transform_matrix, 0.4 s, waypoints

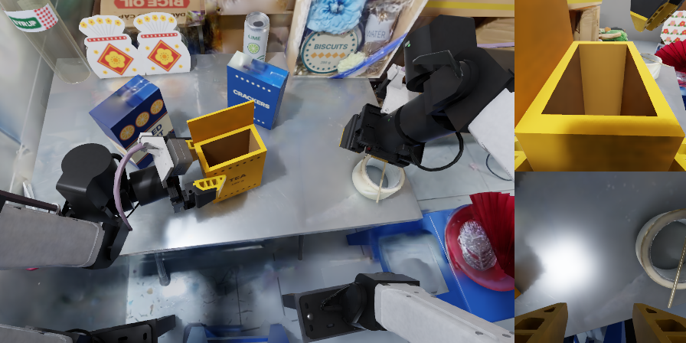R 256 -269 151, 27 -1 -96, -41 -91 -11, 43. L 270 -2 119, 28 -96 -10, -96 -28 2, 56. Camera 59 -8 551, 40 -15 -91, -16 -98 9
right matrix: 0.872 -0.407 0.271 0.256 -0.421 -0.907 -0.010 -0.269 0.249 -0.105 -0.963 0.151; gripper: 0.043
left matrix: 0.042 -0.961 0.275 0.270 -0.088 -0.278 -0.957 -0.002 0.995 0.016 -0.097 0.119; gripper: 0.056

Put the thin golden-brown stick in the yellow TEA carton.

right matrix: 0.849 -0.504 -0.158 0.258 -0.493 -0.864 0.101 -0.367 -0.187 -0.008 -0.982 0.102; gripper: 0.044
left matrix: 0.043 -0.960 0.276 0.271 -0.089 -0.278 -0.956 -0.002 0.995 0.016 -0.097 0.119; gripper: 0.046
